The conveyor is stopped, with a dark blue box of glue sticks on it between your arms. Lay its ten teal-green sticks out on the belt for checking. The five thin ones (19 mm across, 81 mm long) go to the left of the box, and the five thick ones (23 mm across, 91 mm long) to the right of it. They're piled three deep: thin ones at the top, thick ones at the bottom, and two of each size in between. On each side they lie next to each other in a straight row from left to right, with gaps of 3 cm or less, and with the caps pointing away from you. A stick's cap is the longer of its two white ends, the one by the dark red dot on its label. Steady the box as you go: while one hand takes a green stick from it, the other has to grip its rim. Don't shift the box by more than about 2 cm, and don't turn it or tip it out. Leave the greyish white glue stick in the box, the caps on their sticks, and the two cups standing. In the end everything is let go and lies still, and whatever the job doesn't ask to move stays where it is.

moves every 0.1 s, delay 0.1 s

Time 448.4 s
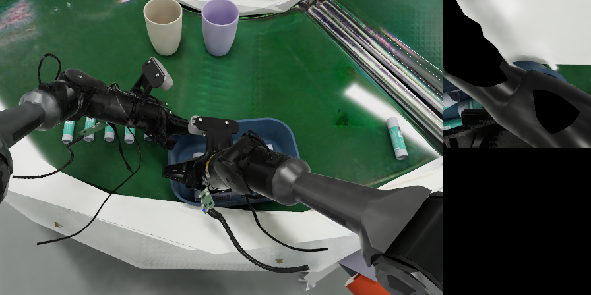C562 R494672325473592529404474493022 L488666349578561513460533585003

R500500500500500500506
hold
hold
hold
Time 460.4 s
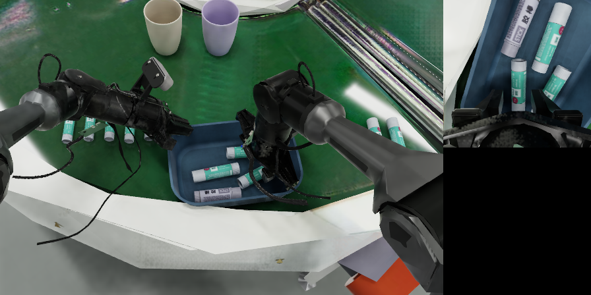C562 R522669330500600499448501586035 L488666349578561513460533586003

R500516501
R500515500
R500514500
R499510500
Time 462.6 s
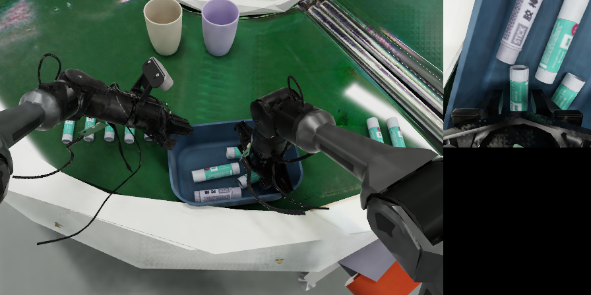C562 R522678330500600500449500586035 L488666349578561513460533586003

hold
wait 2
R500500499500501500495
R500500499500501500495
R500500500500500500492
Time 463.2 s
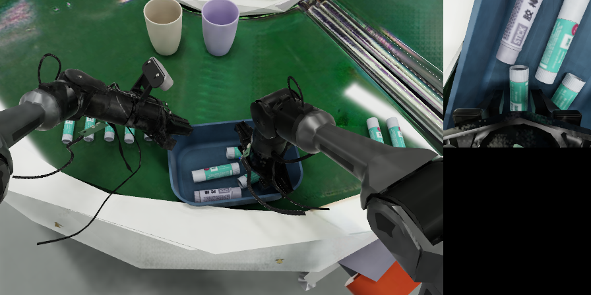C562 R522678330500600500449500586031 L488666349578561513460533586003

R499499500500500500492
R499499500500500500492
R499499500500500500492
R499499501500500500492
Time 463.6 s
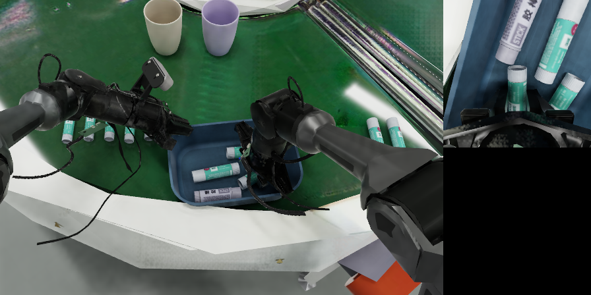C562 R522678330500600500449500586022 L488666349578561513460533586003

R499499501500500500492
R499499501500500500495
R499499501500500500506
hold
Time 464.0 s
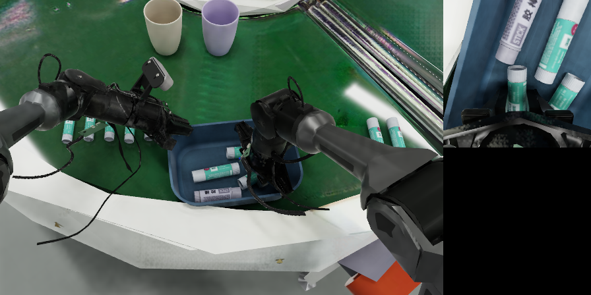C562 R522678330500600500449500586022 L488666349578561513460533586003

hold
hold
hold
R500484500501500501500
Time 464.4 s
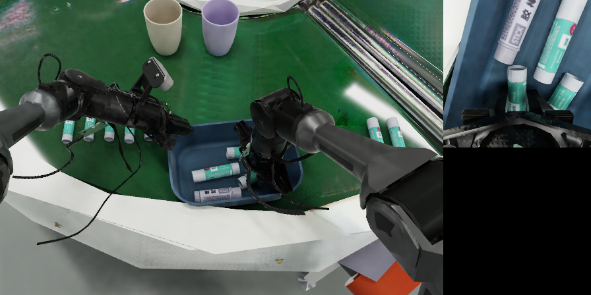C562 R522678330500600500449499586022 L488666349578561513460533586003

R500469499
R503445501505498502500
R506426504509497504500
R524442515509485502500
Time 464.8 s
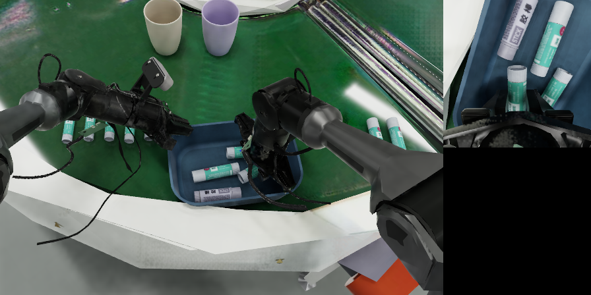C562 R522668330498600502448497585022 L488666349578561513460533586003

R542465525507475499500
R556487530505467495500
R560495531504464494500
R561499529504463493500
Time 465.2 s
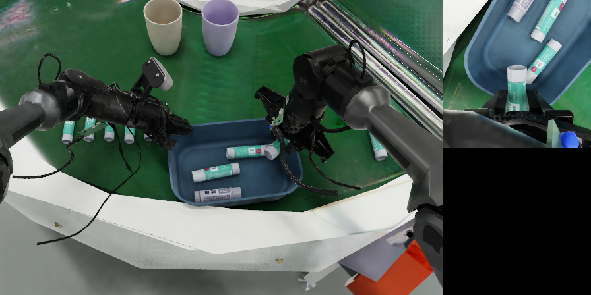C562 R534657338496600508428491569022 L488666349578561513460533586003

R562501527503463493500
R564501523503463493500
R565501520503463493500
R563507516502465493500
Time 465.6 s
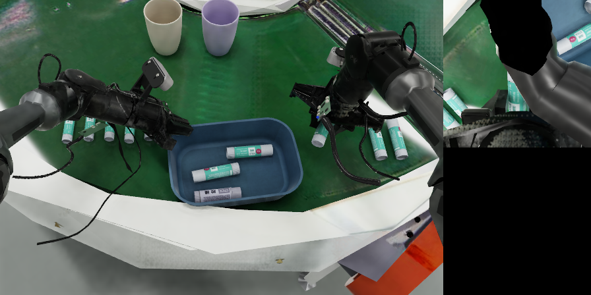C562 R557658348498600509405495530022 L488666349578561513460533586003

R561513514500466494500
R546527510497474496500
R533536508495482498500
R517537507496490499500
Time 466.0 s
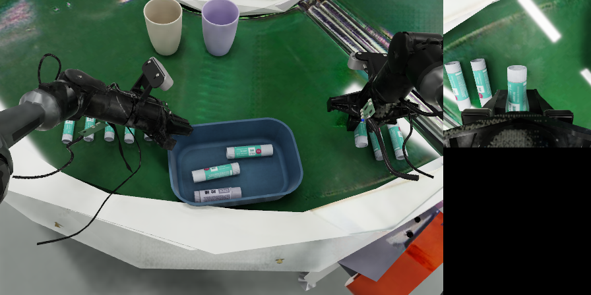C562 R572665350499600503400499502022 L488666349578561513460533586003

R508532506498495500500
R504522506
R503515504
R503512502
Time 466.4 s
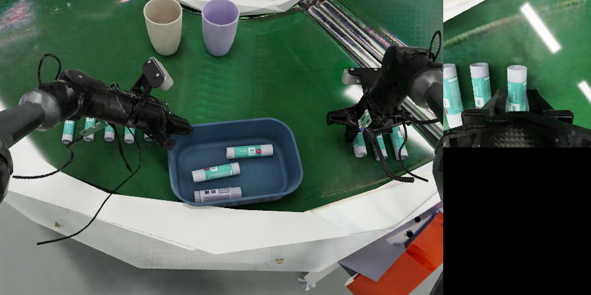C562 R574676351499600499400499497022 L488666349578561513460533586003

R503511501
R503506501
R502502501
R502500501
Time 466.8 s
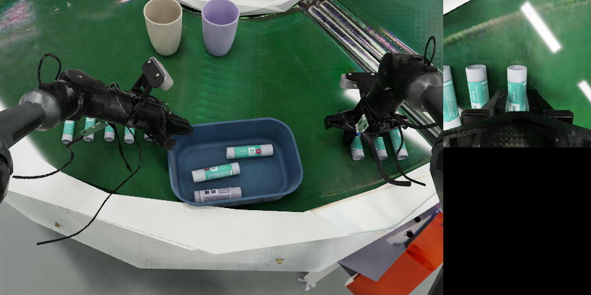C562 R574679351499600499400499496022 L488666349578561513460533586003

R502500501
R502500500
R502500501
R502500501
R502500500
R502500500
R502500501
R502500500
R502500500
R502500500
R502500500
R502500500
R502500500
R502500500
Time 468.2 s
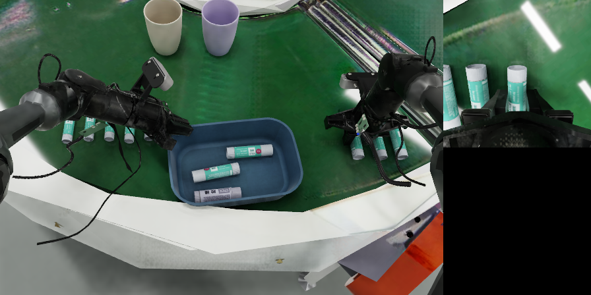C562 R574679351499600500400499496022 L488666349578561513460533586003

hold
hold
hold
hold
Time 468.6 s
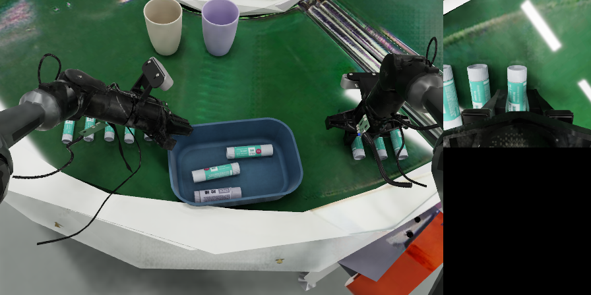C562 R575679351499600500400499496022 L488666349578561513460533586003

hold
R500499500500500500514
R500498500500500500508
R499497500
R498497501
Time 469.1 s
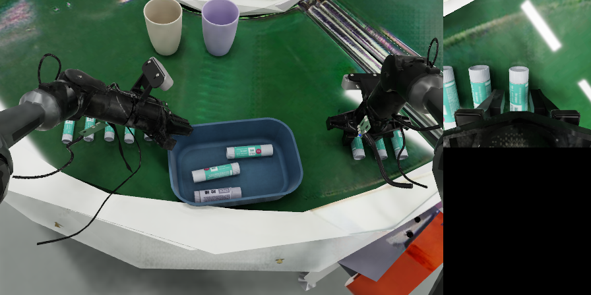C562 R575679351499600500400499496031 L488666349578561513460533586003

R498481501
R498466502502500499500
R487444504508508500500
R476429505513516501500
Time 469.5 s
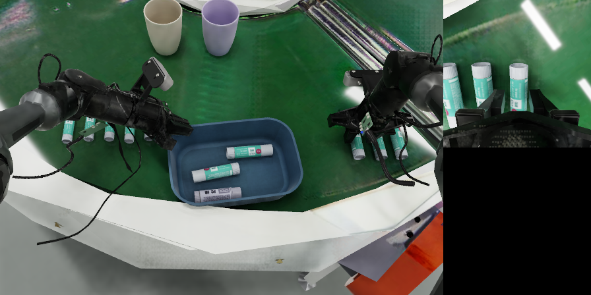C562 R575672352499600503400499498030 L488666349578561513460533586003

R460440504512527503500
R449457504508534505500
R444477501504538507500
R444487500502539508500
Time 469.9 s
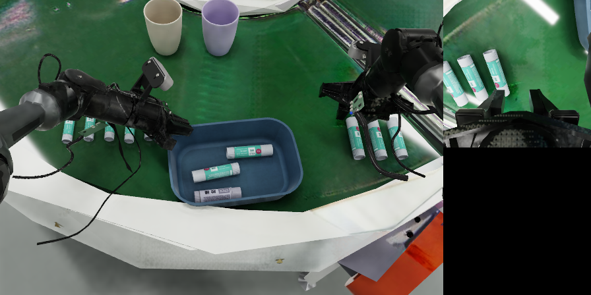C562 R561658352498599513405494531030 L488666349578561513460533586003

R444490498501540508500
R444490498501540508500
R444492495501540508500
R445494492500540507500
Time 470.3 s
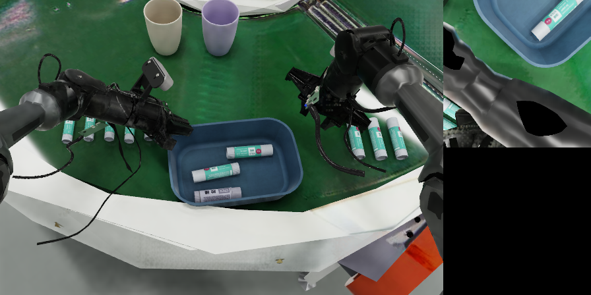C562 R545657350497599514424488564030 L488666349578561513460533586003

R446496489499540507500
R446497488499539507500
R450507487498537506500
R453516486497535505500
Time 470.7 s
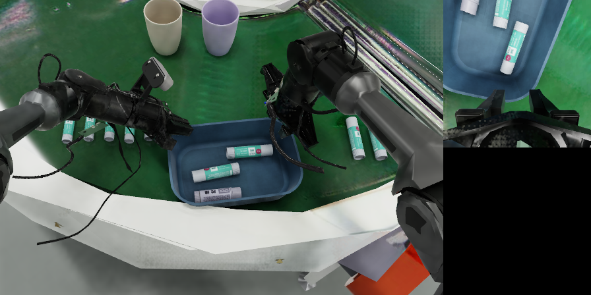C562 R528657346495599514460485591030 L488666349578561513460533586003

R467526490496525502500
R479531495497516500500
R490522499499508499500
R495511500500503498500
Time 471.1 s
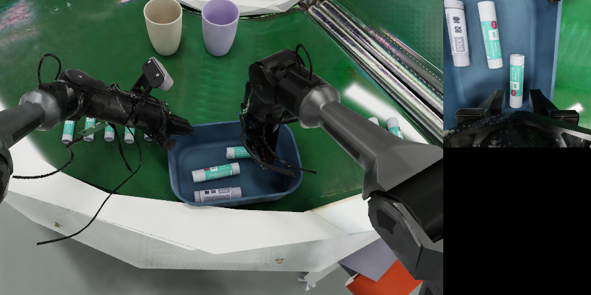C562 R518665342497599510487490599030 L488666349578561513460533586003

R497501501
R497498501
R497498501
R497498501
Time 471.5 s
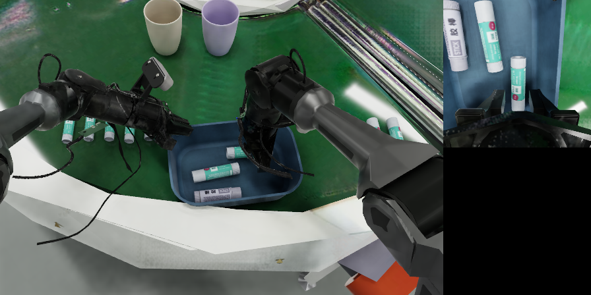C562 R518667342498600510488490599030 L488666349578561513460533586003

R497498501
R497498501
R497497501
R498498501
hold
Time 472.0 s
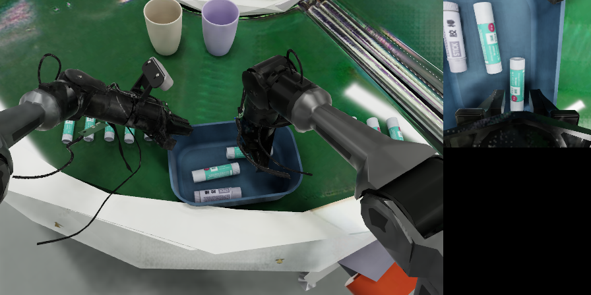C562 R517667342498599511488489599030 L488666349578561513460533586003

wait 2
R499508500
R499515501
R500516500
R501517500
R501515499
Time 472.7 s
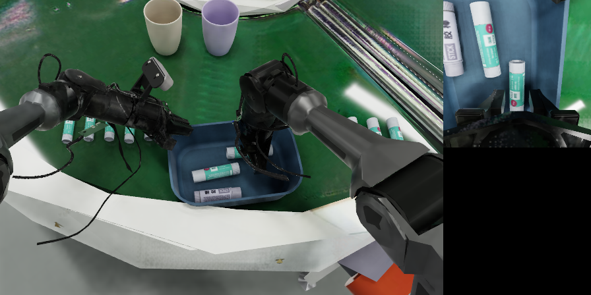C562 R517670342499599511488489599030 L488666349578561513460533586003

R500514499
R501513499
R501509499
R501509500
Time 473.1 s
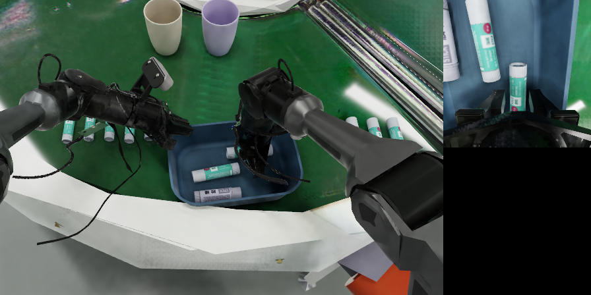C562 R517674342499599511488489599030 L488666349578561513460533586003

R501509500
R501511500
R501509499
R501506499
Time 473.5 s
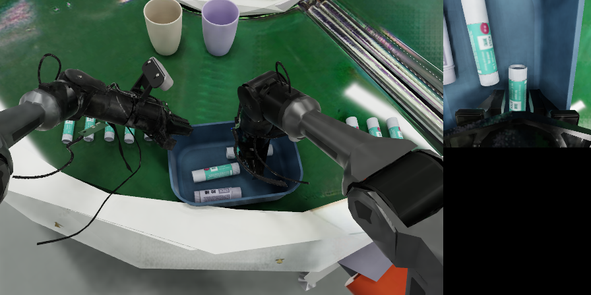C562 R517677343499599511488489599030 L488666349578561513460533586003

R501503498
R501502498
R501502498
R501502498
R501501498
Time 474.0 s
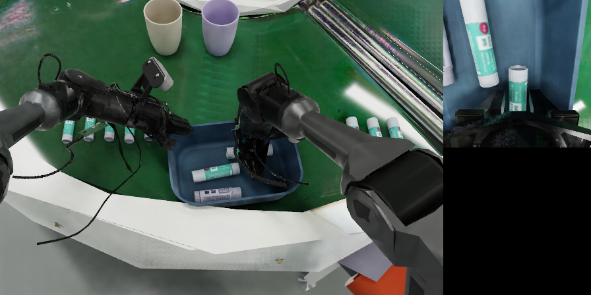C562 R517678343499599511488489599030 L488666349578561513460533586003

hold
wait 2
R501501499500500500495
R500500500500500501495
R500499500500500501492
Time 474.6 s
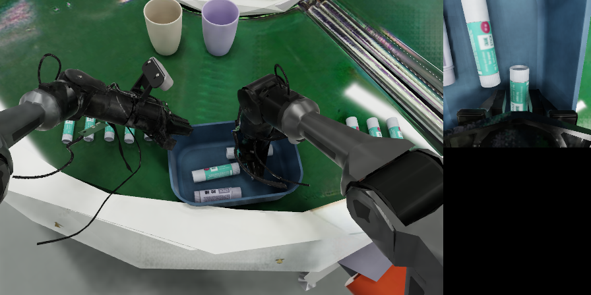C562 R517678342499599510488490599027 L488666349578561513460533586003

R500499500500500500492
R500499500500500500492
R500499500500501501492
R500499500500500501495
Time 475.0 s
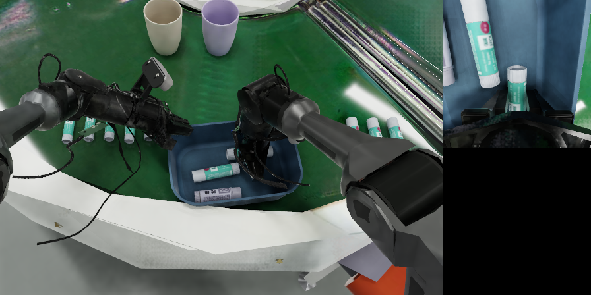C562 R517678342499599511488489599022 L488666349578561513460533586003

R500499500500500500495
R500499500500500500506
hold
hold
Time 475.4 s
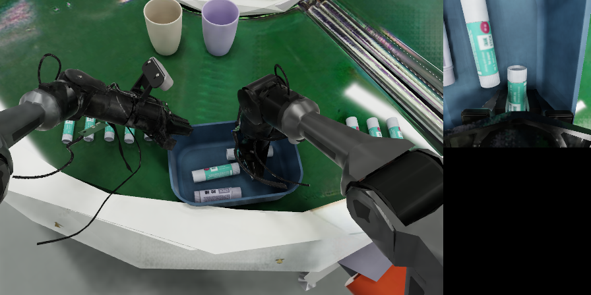C562 R517678342499599511488489599022 L488666349578561513460533586003

hold
R500484500
R500469500501500501500
R503445501503498502500
R507427502505495502500
R521442506504482499500
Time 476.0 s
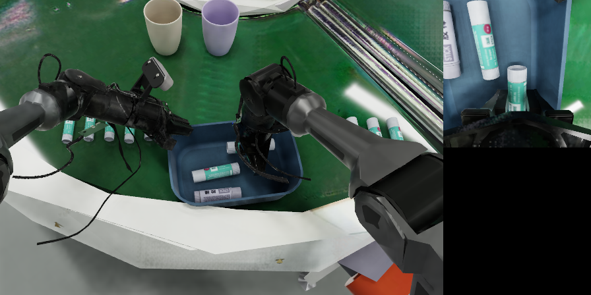C562 R517665343497599513486486598022 L488666349578561513460533586003

R534464510502471496500
R543487511500463493500
R545496511500460492500
R544497509500459493500
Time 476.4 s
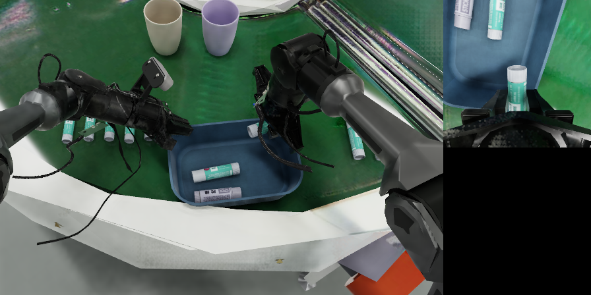C562 R527657347498599514457486589022 L488666349578561513460533586003

R543499507499459493500
R543499506499459494500
R543499504499459494500
R543500502499459494500
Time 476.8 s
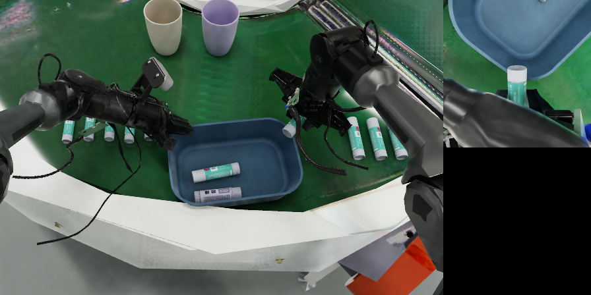C562 R542658350499599513421491560022 L488666349578561513460533586003

R543501501499459495500
R540508500497461496500
R538515499496463496500
R528529499494471498500
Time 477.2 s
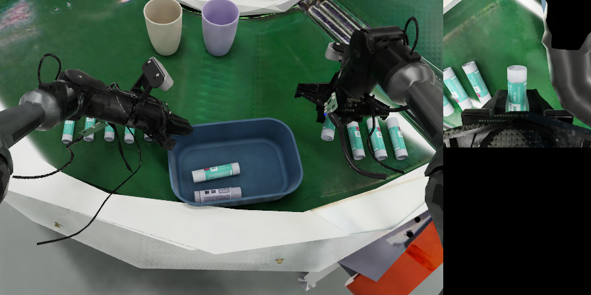C562 R557659351500600510402498520022 L488666349578561513460533586003

R520542499492479499500
R510544500493488501500
R503539500495494502500
R500528501497498502500
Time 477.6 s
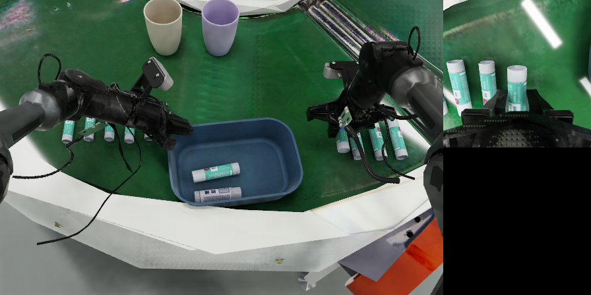C562 R564671350501600502400501497022 L488666349578561513460533586003

R499521501
R499516501
R498514500
R498510500
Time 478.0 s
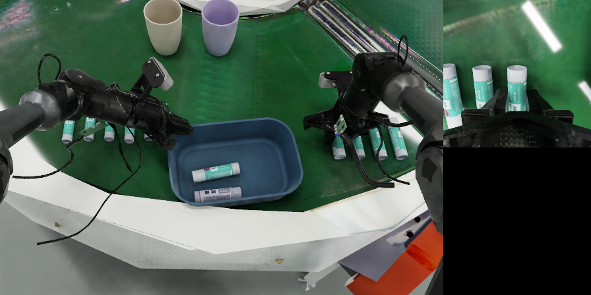C562 R564677350501600500400501495022 L488666349578561513460533586003

R498506500
R498503499
R498502499
R498502499
R498502499
R498502499
R498502499
R499502499
